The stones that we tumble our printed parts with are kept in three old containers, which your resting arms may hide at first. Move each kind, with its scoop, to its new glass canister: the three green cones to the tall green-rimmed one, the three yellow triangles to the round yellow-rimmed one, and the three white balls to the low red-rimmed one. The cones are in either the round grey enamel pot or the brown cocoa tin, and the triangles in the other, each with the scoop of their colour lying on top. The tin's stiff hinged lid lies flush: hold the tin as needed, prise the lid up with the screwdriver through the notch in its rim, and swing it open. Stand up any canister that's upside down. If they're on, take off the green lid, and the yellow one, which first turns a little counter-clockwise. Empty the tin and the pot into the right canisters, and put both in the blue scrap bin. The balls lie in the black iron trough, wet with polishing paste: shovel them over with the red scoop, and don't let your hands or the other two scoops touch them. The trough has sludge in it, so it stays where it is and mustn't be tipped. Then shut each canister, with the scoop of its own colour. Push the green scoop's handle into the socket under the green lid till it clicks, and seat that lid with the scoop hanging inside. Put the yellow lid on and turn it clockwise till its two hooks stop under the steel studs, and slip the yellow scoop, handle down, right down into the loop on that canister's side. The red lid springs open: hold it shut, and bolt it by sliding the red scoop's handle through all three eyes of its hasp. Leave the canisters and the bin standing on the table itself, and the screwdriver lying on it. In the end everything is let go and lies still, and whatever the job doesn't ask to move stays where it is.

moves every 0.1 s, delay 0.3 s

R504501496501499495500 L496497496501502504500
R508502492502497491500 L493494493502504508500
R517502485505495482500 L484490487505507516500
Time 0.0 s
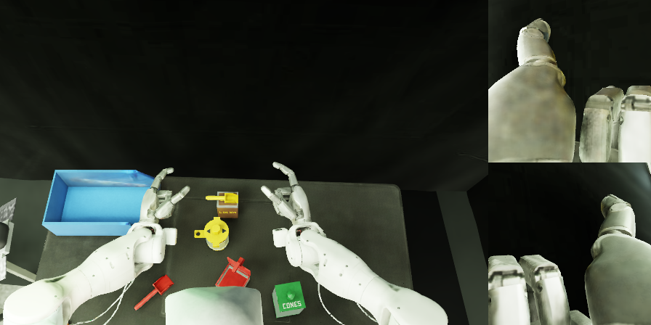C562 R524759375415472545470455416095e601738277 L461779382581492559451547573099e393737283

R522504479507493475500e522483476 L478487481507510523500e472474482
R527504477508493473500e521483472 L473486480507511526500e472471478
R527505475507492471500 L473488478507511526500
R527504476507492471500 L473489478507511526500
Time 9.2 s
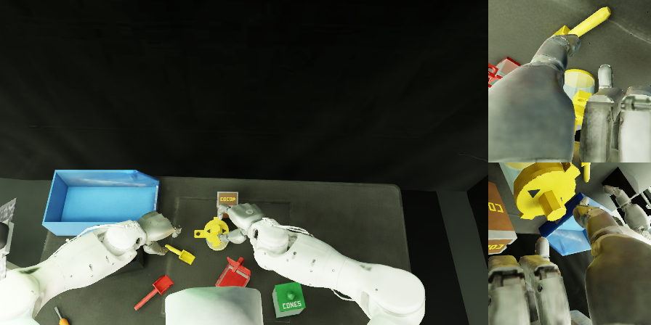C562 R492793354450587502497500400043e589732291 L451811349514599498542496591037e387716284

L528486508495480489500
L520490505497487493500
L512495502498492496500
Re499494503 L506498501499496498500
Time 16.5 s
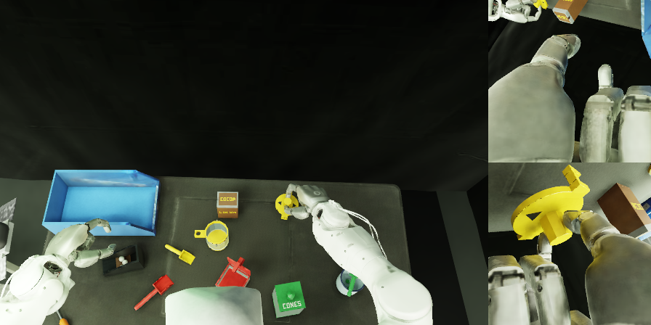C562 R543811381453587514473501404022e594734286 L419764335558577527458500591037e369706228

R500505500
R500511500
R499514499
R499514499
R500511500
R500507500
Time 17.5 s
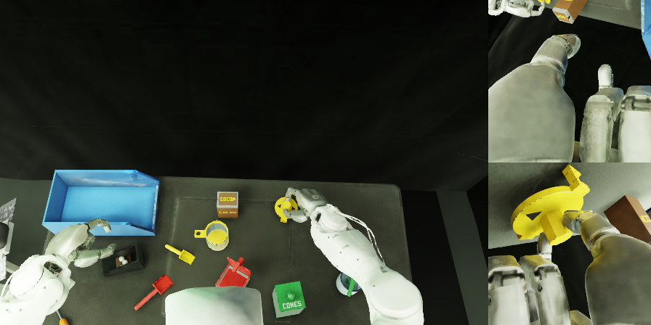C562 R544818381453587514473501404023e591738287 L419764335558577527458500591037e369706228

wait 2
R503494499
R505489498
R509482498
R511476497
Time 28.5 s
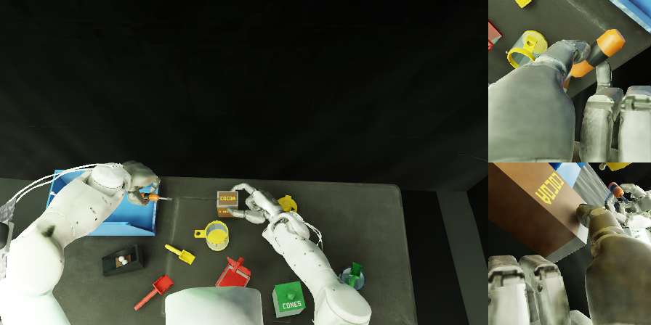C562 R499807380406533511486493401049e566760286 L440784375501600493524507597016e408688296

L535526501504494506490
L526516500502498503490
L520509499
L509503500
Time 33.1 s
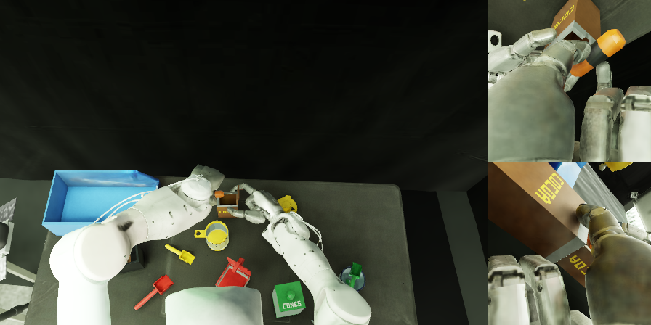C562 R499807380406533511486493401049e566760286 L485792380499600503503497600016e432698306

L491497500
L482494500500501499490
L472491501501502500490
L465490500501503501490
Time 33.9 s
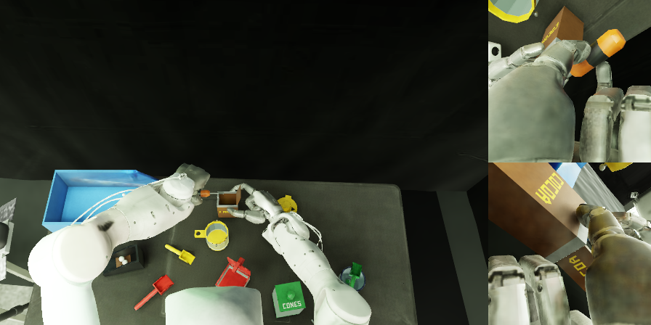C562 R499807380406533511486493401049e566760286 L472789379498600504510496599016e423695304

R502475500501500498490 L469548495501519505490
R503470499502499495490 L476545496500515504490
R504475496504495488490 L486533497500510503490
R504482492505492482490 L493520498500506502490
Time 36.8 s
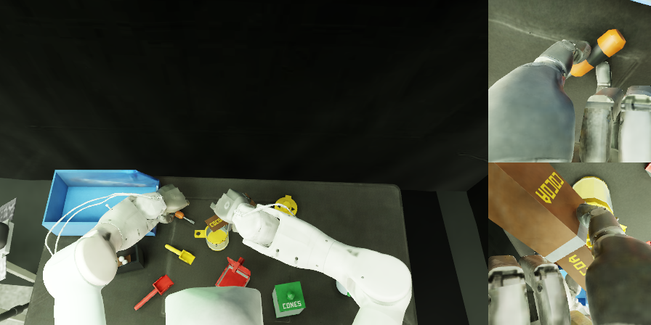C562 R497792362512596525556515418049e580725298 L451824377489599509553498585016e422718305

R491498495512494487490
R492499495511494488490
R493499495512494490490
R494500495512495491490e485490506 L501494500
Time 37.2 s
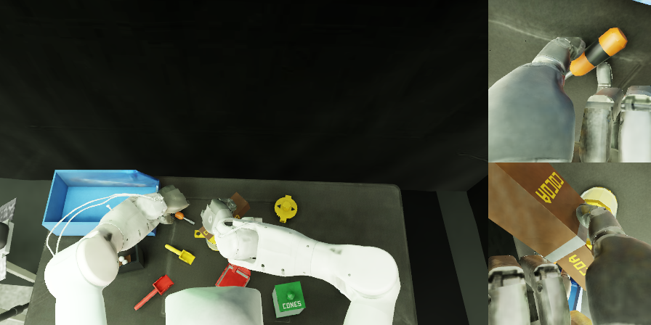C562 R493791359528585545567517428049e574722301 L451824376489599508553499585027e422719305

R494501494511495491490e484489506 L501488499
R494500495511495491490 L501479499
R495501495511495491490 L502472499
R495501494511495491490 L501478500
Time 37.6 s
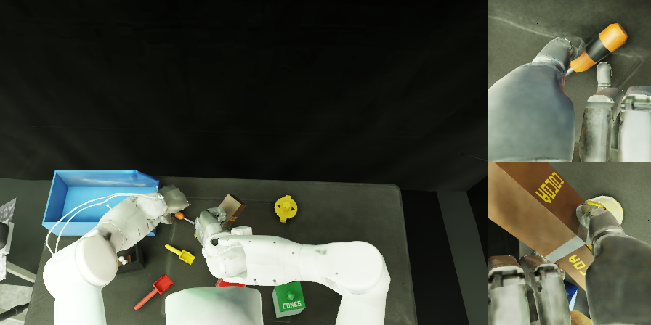C562 R490791357535570562575518437049e568720303 L452822376490599508553499585027e421717305

R495501494511495491490 L500486500
R495501494511495491490e481495504 L500494500
R495501494512495491490e479495504
R495500496510496493490
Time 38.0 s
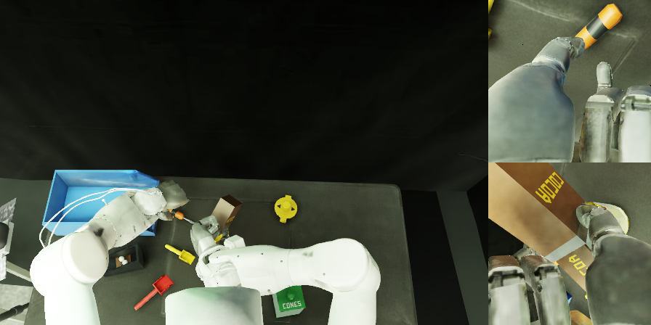C562 R488791355538552576582518446049e562719305 L453813376490599508553499585027e419709304

R496501497507497495490
R498500498503499497490
hold
R502496502
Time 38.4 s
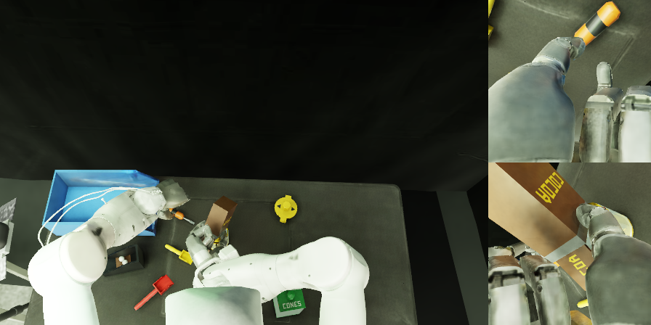C562 R486792352538535586588516455049e556719306 L453812376489599508553498585027e419708304

R503492504
R500499501
R498507497
R499505497
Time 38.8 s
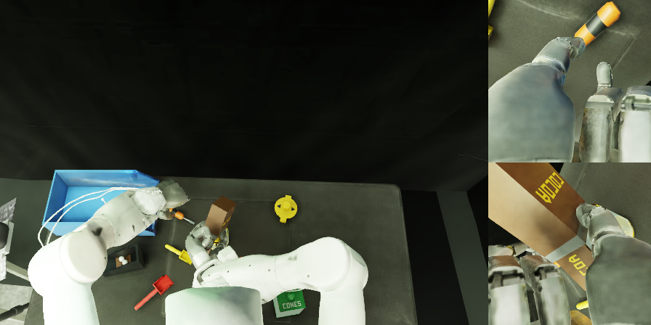C562 R486790352538533586588515455049e555719306 L453812376489599508553498585027e419708304

R500501500
R501499502497501504490
R503498504493503507490
R508497508486507512490
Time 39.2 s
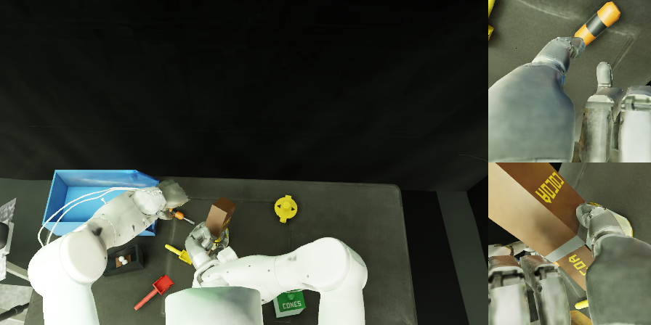C562 R486792352538534586588515455049e556720306 L453812376489599508553498585027e419708304

R510496511480509517490
R512495512478510519490e526491494
R512495512478510519490e525494493
R512495513478510520490
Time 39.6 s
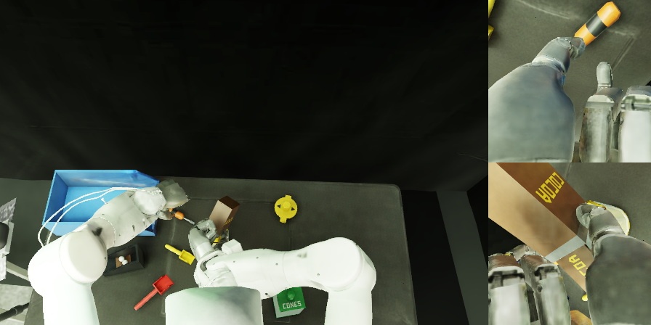C562 R488791354538553576582518446049e562718305 L453812376489599508553498585027e419708304

R513496512478510521490
R515497510480510522490
R517498508481511523490
R517499507481502521490
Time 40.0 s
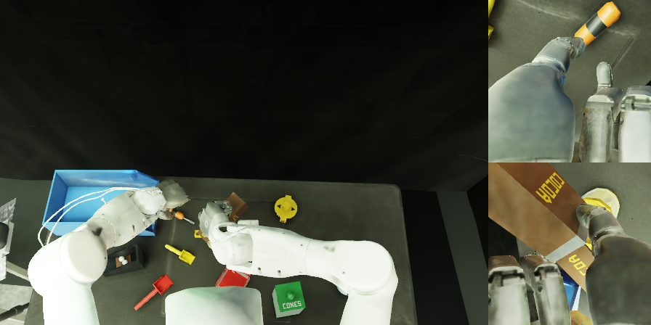C562 R493789359527585545567517428049e573717302 L453812376489599508553498585027e419708304

R515500505482491519490
R513501503484486516490
R511502502486483514490
R506501501491488510490
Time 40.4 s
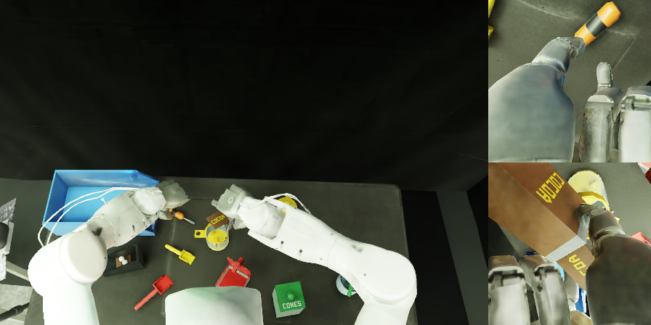C562 R499788363499599514558512419049e582720298 L453812376489599508553499585027e419708304

R502501501495493506490
R501500500498496503490
hold
hold
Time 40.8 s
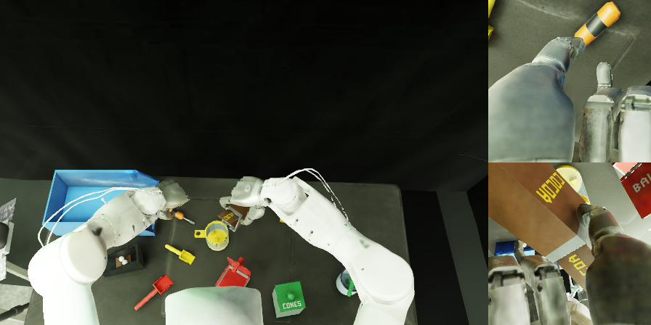C562 R503789364481598493571509430049e581722298 L453812376489599508553499585027e419708304

hold
hold
R497495495500503504490 L501496496497500495540
R495491490499506508490 L503492492494499491540
R492483480498510516490 L505485485490498482524
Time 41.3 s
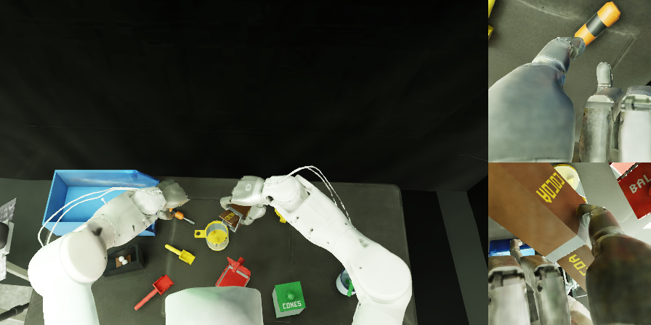C562 R503789363480598492573509432049e581723298 L453812376489599508553499585027e418708304

R488475472498515522490 L508478479486498473509
R489472469498517524490 L506476477487496471500
R488471467498517525490 L507475476489495470500
R487472467497517526490 L508473474491493469500
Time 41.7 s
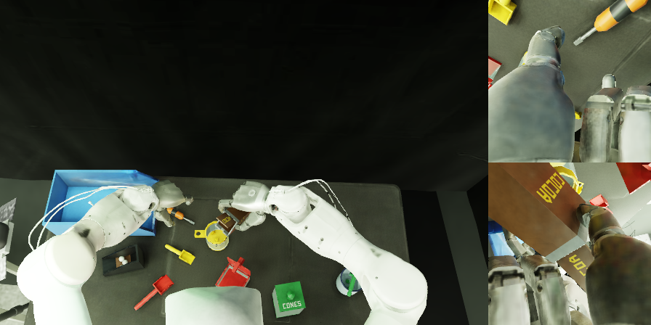C562 R499783356461592493561520423049e590725292 L455807370512599496551497586070e412708301

R487472467497517526490 L508473473492491470500e461517473
R488475470497515523490 L509471471495489470500e460519468
R489477473498513521490 L508470469497487470500
R493484481499510514490 L510467466501485471500
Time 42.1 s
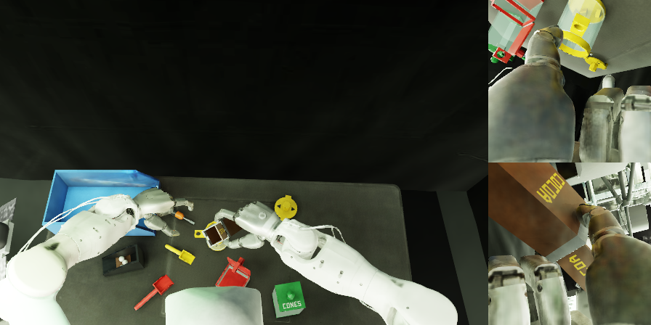C562 R493769342428569504528534410049e602731279 L460796359556581486540488591072e398712293

R496492489499506508490 L512464464505483472500
R498496495499502504490 L511464464508483477500e477517464
L511466464509484481500e483517469
L507477475507488488500
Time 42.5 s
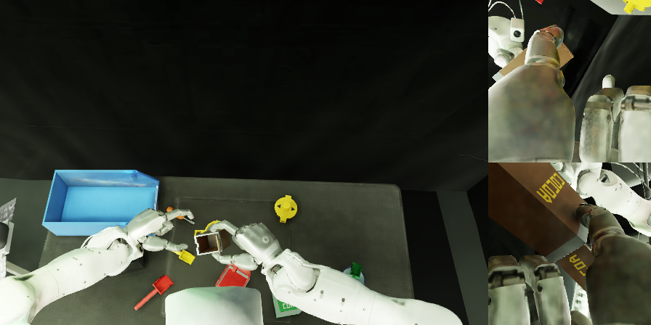C562 R490761332414549516502535406049e606735273 L467781345588547501512474596072e384718279

L504486485505493494500
L502493493503497497500
Le498504495
Le498503496
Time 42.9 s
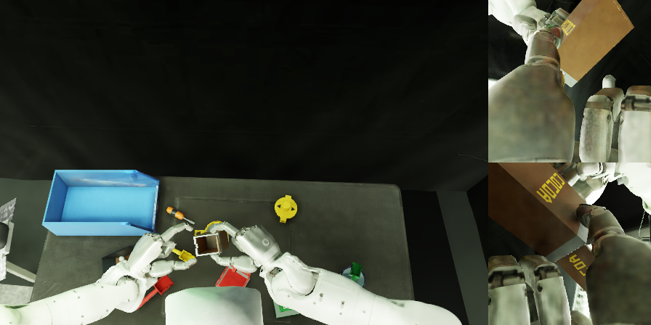C562 R490760331413547517500534406049e606736272 L472769332594523525485463592072e378724268

hold
hold
hold
hold
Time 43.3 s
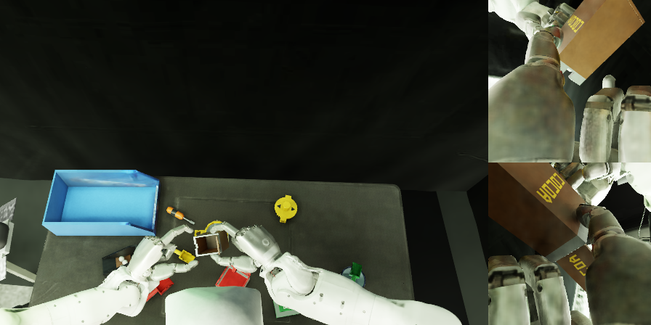C562 R489760331413547517501534406049e606736272 L472768331594521526484461591072e378725267

hold
L506501503499500501500
L512502506498500503500
L516503506
L518504505e507514505
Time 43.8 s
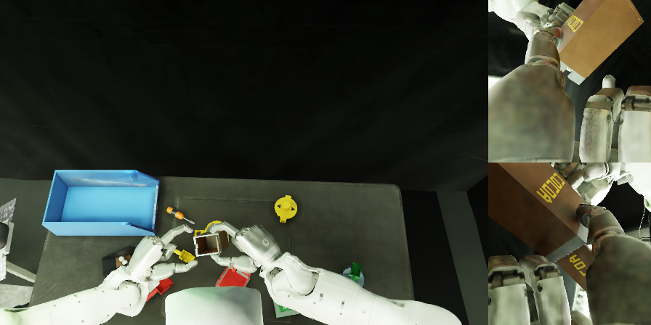C562 R489760331413547516501534406049e606736272 L472768331594522526483462591072e378725267

L516503504e505517500
L512504502
L506502501499500500461
L502501500500500500461
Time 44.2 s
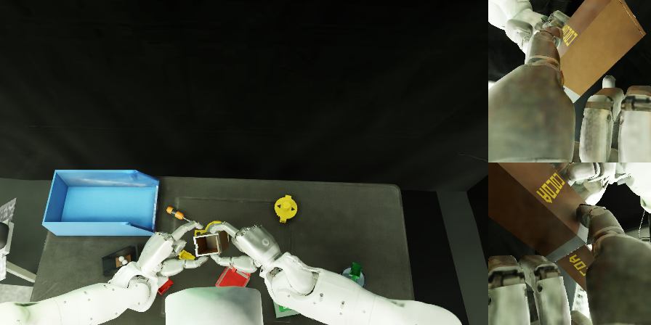C562 R489760331413547516501534406049e606736272 L479769334593524526484462591072e380728271

L500500501500499500488
L499500501500499500488
L499500501500499500488
hold
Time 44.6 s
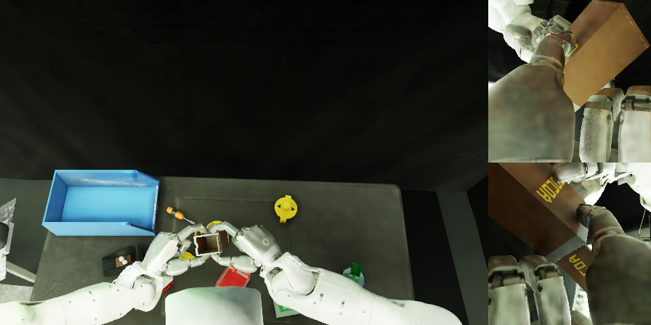C562 R490760331413547517501534406049e606735272 L481770334594524526484463591048e382730271

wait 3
R500500500500500500528
R500500500500500500528
R500501500500500500517
hold
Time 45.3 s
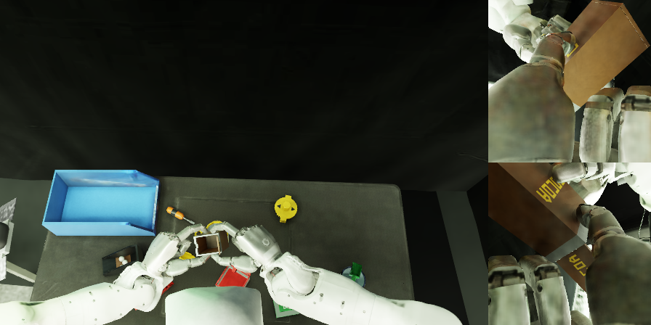C562 R490760331413547517501534406052e606735272 L481770334593524526484463591048e382730271

hold
hold
hold
R508495498
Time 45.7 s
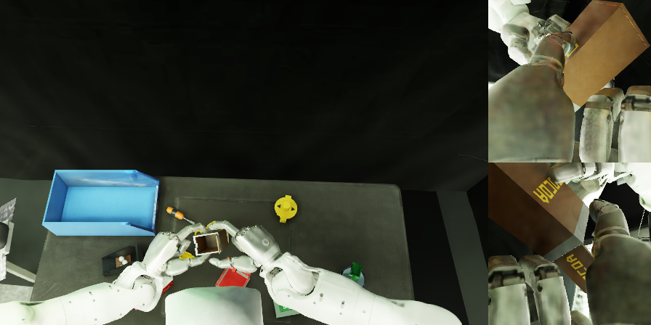C562 R489760331413547516501534406072e607735271 L481770335593524527483463591048e382730271

R516491496
R528488497500501498500 L492499504499500505490
R537486497499501497500 L483497508498500509490e488491485
R544495506496501489500 L465495517497498516490e481480476
R549505515494502482500 L450498523495496522490
R554507519493502480500 L444496527495496524490
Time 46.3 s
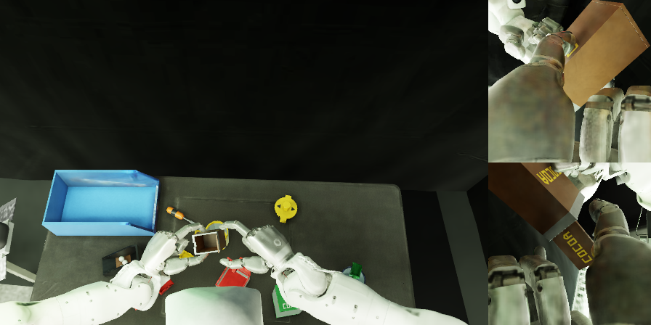C562 R499756330414548517501534406072e611731265 L479769336592529526486463592048e380727270

R557507520492502478500 L443497527495496526490
R557507520493502477500 L443497528495496526490
R557507520493502477500 L443498527495496525490
R556507520492502478500 L444500527496496525490
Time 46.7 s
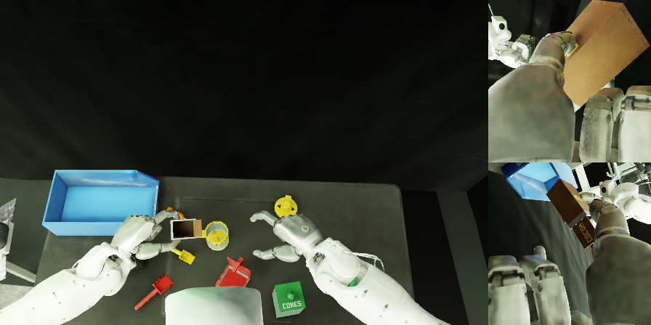C562 R520758337431571513507524403072e617723255 L458769344576560525494468595048e373717259

R556508520492502478500 L445502527495496526490
R551507519493502480500 L445503526495496525490
R546506517494502481500 L446504527495497525490
R531504511496501487500 L447507527495497525490
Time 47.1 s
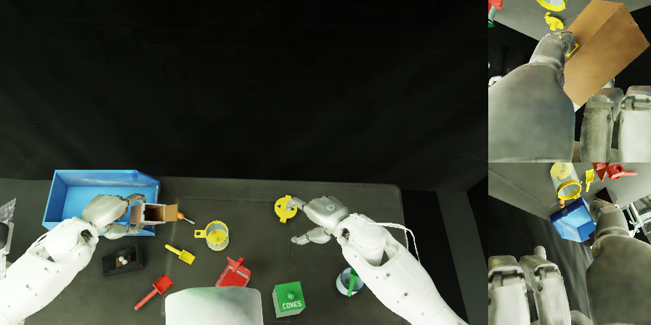C562 R546762346461592505510510401072e618720254 L432769355545587522500476597048e371711255

R518502506497500493500 L448508526495497525490
R506508507499502498469 L448509525495497525490
R497514509500503503469 L449510526495497524490
R491530516500506507490 L451512526495497524490
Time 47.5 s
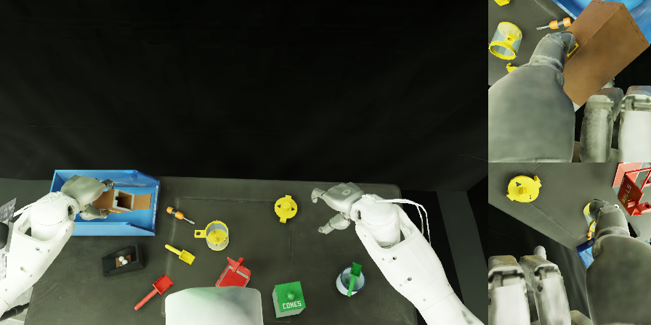C562 R562764353484599499510501400072e616718259 L407772366506599514502486599048e373709262

R487542524501509510500 L452513525495497524490
R485547525501510511500 L464514519496498518490
R485548526501510511500 L475515514497499512490
R484549527501510511500 L486531508498499507490
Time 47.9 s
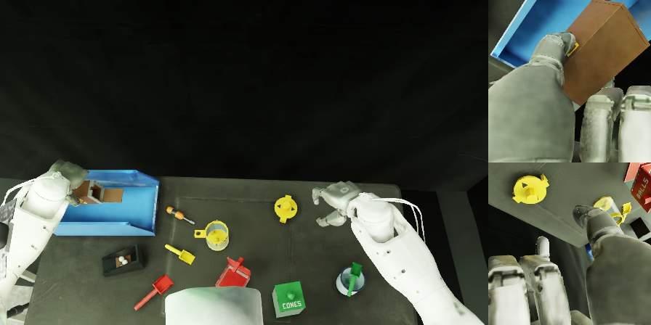C562 R561774359478597501502501400041e614721264 L383777376468595504500495600048e379710273

R484549527501510511500 L496546503499500503490
R485545523501509510500 L499551500
R486540521501508509500 L501551500
R490527515501505507500 L502539500
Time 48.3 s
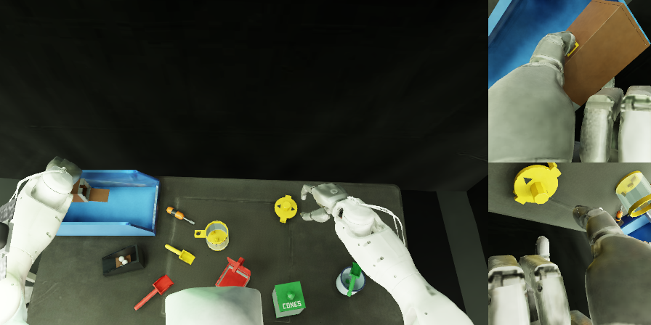C562 R554795371462592507485502401041e607730273 L372788381454589500499500600048e386714282

R492515508500502504500 L502528499
R497507504 L500518500
R498501500 L501512500
R500500500 L501506500500500500522
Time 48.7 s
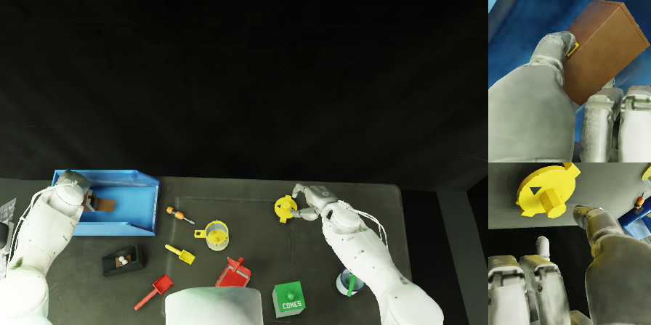C562 R549809379452587512475500403041e598738280 L372807381453588499499500600048e392723287

L501502500500500500522
L500500500500499500513
hold
hold
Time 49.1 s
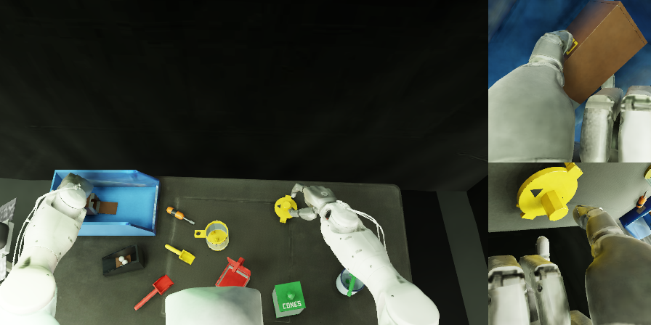C562 R549810380452587512475500403041e597739281 L372811381453588499499500600059e394726288

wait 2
L503491500
L506482500
L504470500
L504462500
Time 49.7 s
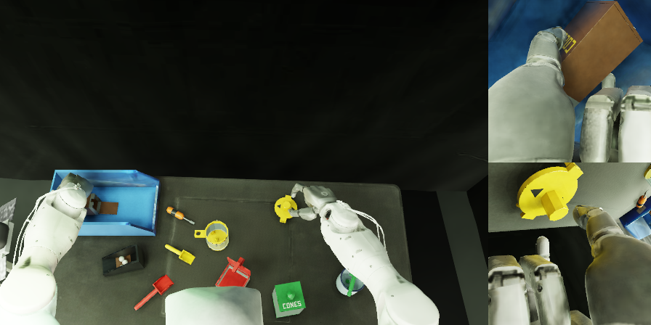C562 R549810380452587513475500403041e597739281 L373810381453588499499500600066e393725288

L501452501
L499446500
L499451498501500499500
L501459497500501498500
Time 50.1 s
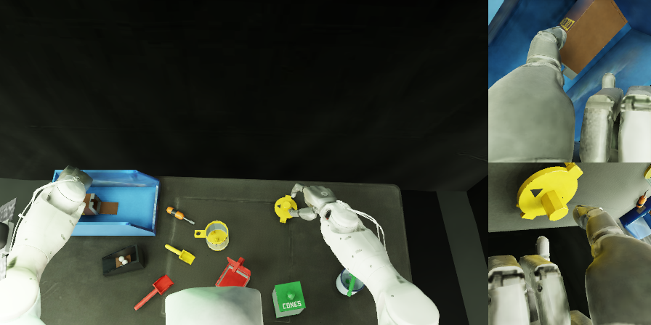C562 R549810380452587512475500403041e597739281 L376796381453588499499501600066e389718285

L509472485499501491500
L517482474499502484500
L521482463499503477500
L527479456498503472500
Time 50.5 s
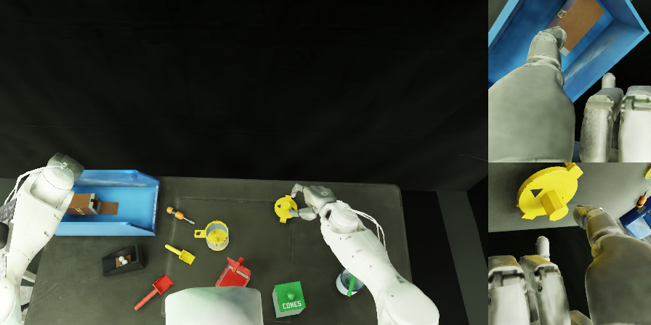C562 R549810380452587513475500403041e597739281 L377778379457590499500501600066e383709278

L524479457498502474500
L522481461499503477500
L514488474499502484500
L507493485499501491500
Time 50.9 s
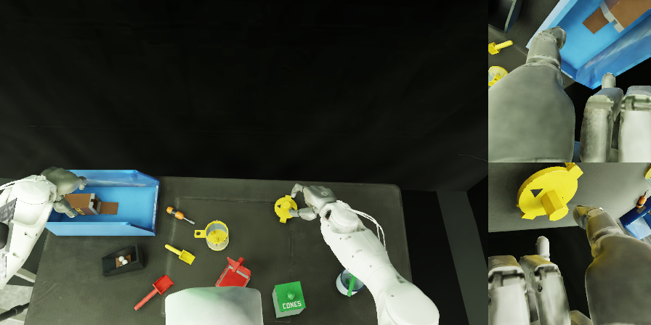C562 R549810380452587513475500403041e597739281 L389769363492600499505501600066e374707263

L504497492500501496500
L500499498
hold
hold
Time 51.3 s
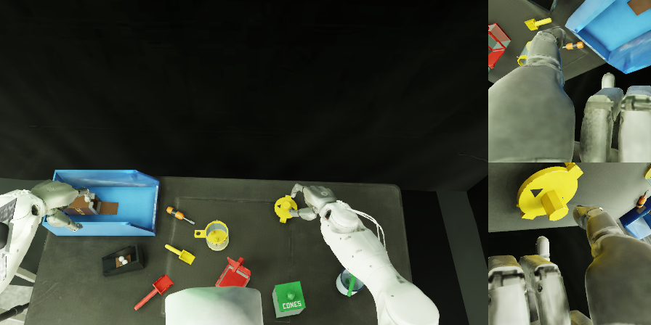C562 R549810380452587513475500403041e597739281 L396764353513599499508500600066e371706253

R497505501500501500500 L508504500500499499472
R494511502500503500500 L515508499501499497472
R492515502 L530517498503500494491
R491516502 L542525498504500492500
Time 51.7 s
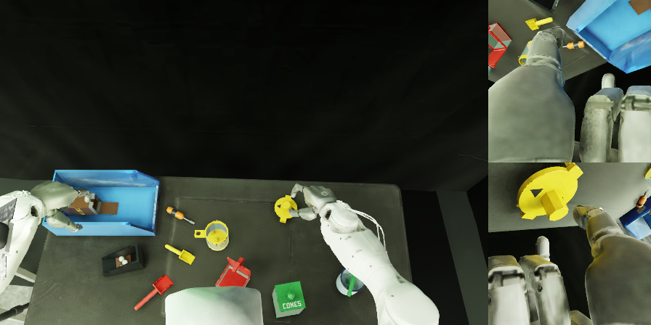C562 R548811380452587513475500403041e596740281 L396765353514599499508500600058e370706252

R492513502 L547528497504500491500
R494510501 L549528497504500490500
R497505500500500500467 L550529497504500490500
R499501500500500500467 L551529497504500491500
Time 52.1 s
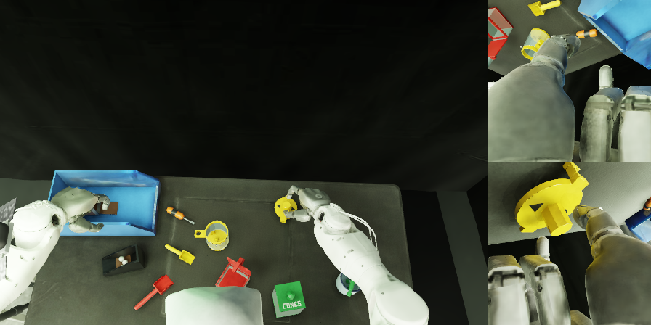C562 R545817381452587514472500404041e593743283 L411773353524597505507494600038e371708254

R500500500500500500490 L551529497504500491500
R500500500500500500490 L551529497504500490500
R500500500500500500490 L551529496504500490500
L551529496504500490500
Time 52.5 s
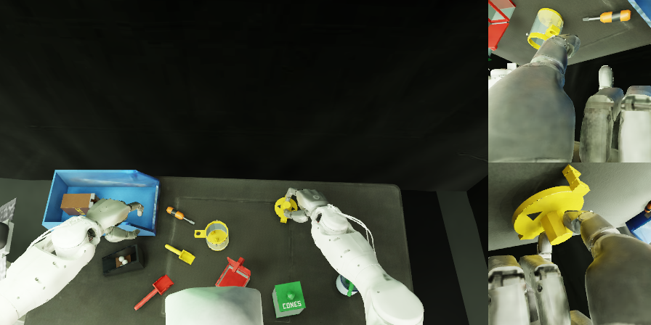C562 R544819381452586514472500404022e591744284 L433785353537592512505485599038e374713262

L546526497503500491500
L541523497503500493500
R500490500 L528516498502501495500
R500480500 L517510498501501497500
